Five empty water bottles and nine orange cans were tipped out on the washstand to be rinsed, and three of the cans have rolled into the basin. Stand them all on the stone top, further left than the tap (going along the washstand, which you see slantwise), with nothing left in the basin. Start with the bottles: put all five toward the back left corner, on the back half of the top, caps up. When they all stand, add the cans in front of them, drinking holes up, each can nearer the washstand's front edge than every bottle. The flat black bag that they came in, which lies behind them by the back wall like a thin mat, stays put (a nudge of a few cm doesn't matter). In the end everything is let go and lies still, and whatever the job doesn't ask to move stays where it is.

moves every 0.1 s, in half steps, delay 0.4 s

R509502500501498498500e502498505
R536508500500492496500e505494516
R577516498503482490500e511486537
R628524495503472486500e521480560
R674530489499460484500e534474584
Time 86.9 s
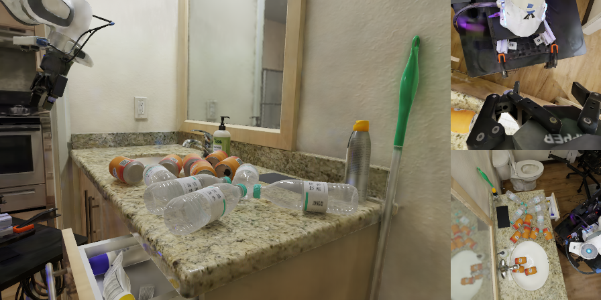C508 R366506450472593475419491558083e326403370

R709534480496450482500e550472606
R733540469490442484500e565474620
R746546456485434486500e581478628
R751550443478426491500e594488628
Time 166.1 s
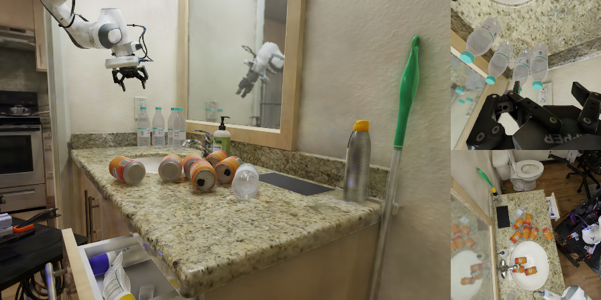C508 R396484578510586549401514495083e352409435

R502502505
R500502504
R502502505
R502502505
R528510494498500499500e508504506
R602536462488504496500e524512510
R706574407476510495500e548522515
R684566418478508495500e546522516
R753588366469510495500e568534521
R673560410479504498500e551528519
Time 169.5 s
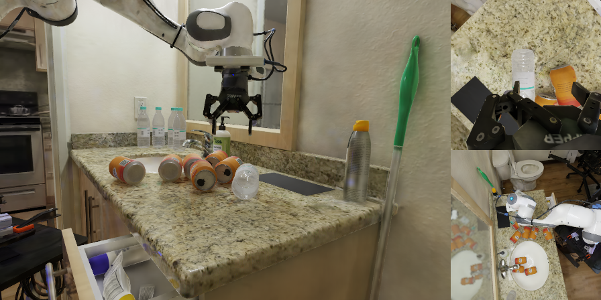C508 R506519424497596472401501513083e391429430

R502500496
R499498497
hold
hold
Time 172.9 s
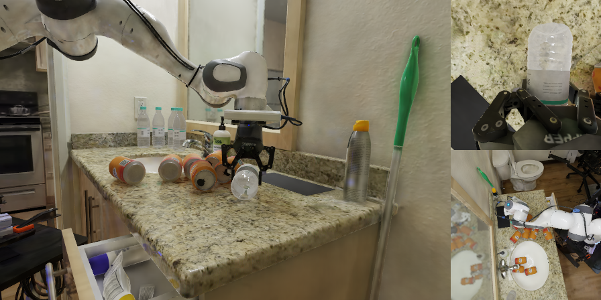C508 R516550424497597474401500511062e404450431

R499462502
R485428499509496500490
R470400496519494503490
R445388493534490504490
R420388489544486506490
R401398488552484508490
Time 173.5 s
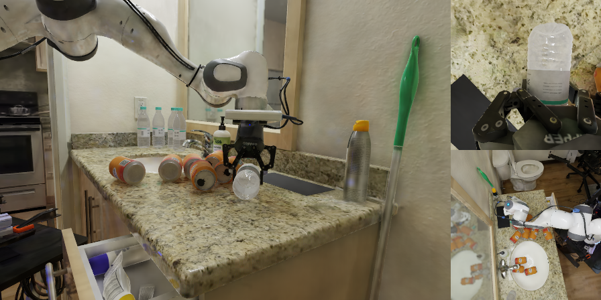C508 R517549425498597475401501511062e404449430

R389408493555482507490
R386414499555482506490
R384418504556480504490
R385420507556480504490
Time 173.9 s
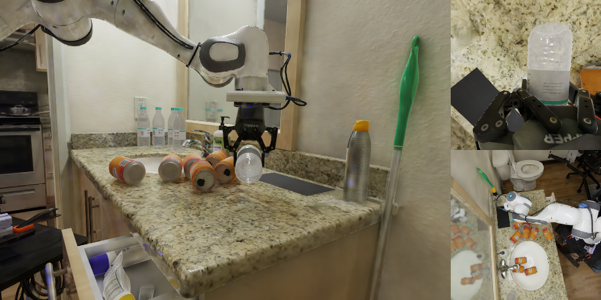C508 R516536424499599488400500505062e400439426

R385420507556480504490
R385420507555480506490
R385418507553480506490
R406440509538484505490
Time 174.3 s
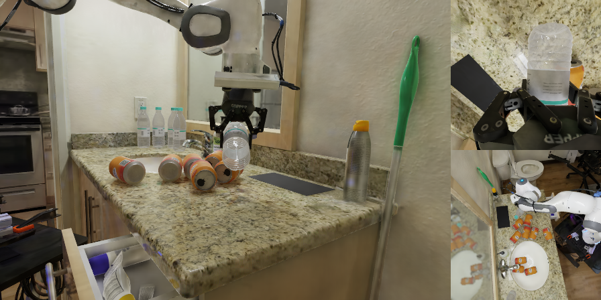C508 R508525422498599511400498497062e394426417

R428462511522490505490
R445482517513494505490
R454492520509496504490
R458496517506496505490
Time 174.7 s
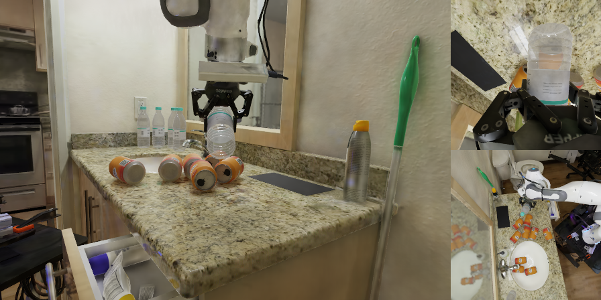C508 R497514420495592538401500487062e387416408

R461494512504498504490
R466492505
R476492504
R484494501
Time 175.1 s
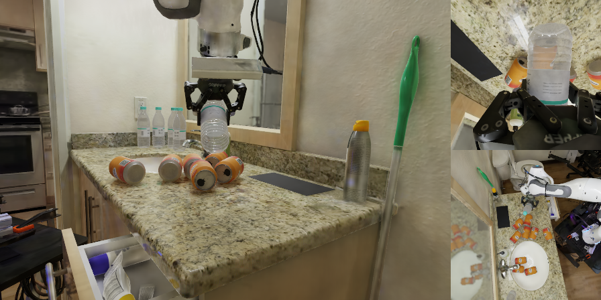C508 R494511421494590544401501484062e384414405

R493498501
hold
R504504500
R505504498
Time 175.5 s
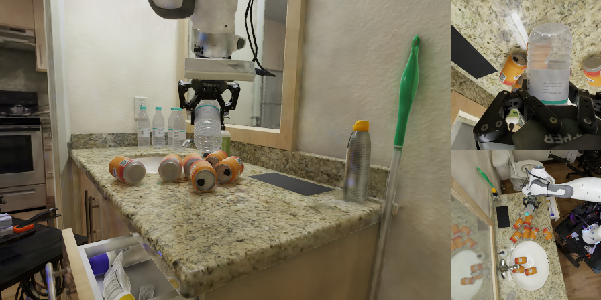C508 R489510422493589545401500483062e382412405

R506504496
R507504495
R507504495
R507504495
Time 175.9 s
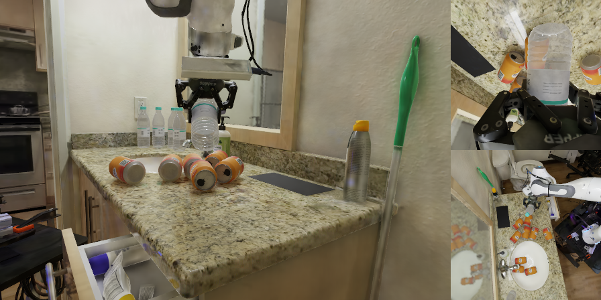C508 R488510423492588546401500483062e380412404

R506504496
R507504499
R507504499
R507504499
R508502497
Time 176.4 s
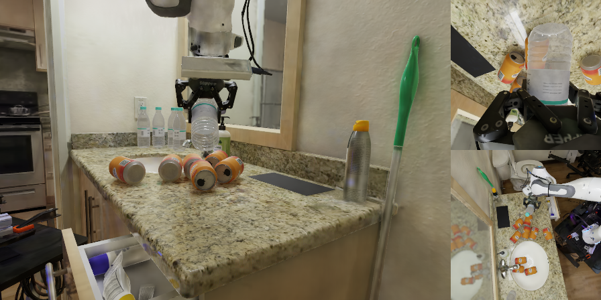C508 R488509422492589546401500483062e380412404

R508500497
R505500498
R504500500
R503500499
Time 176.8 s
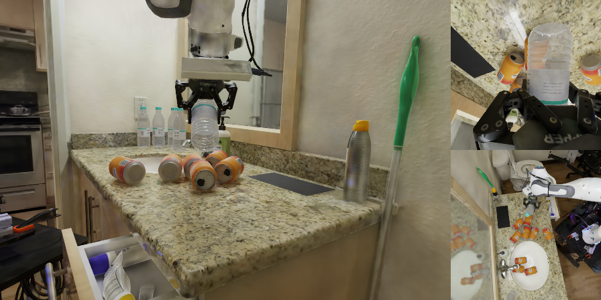C508 R488510422492589546401500483062e381412405

hold
hold
hold
hold
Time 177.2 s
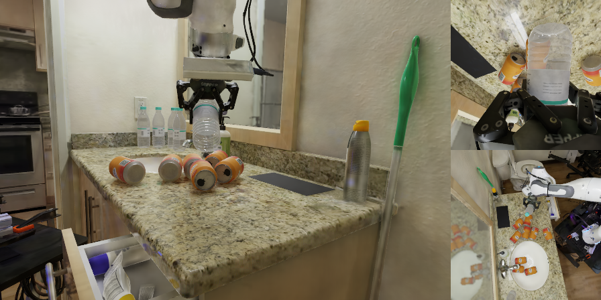C508 R489510422492589545401500483062e381412405

R499498511502498501490e499500502
R503496542505498498490e499500506
R509492589514496494490e498502517
R512484649523494489490e497502528
R511478705534492486490e496504538
R503472748539490484490e493504546
R488466778547490483490e489504553
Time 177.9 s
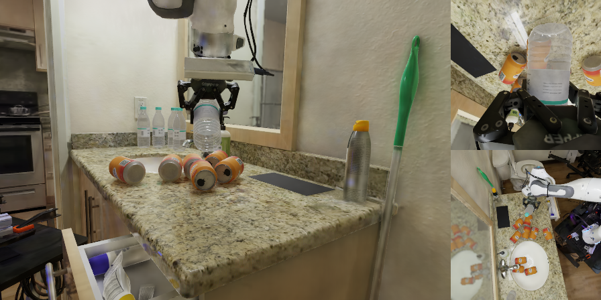C508 R489510424492589546402501483062e381412406

R470460796550492485490e485504557
R472472707537496489490e488502541
R456470708538498492490e484502541
R437462723543500495490e478502545
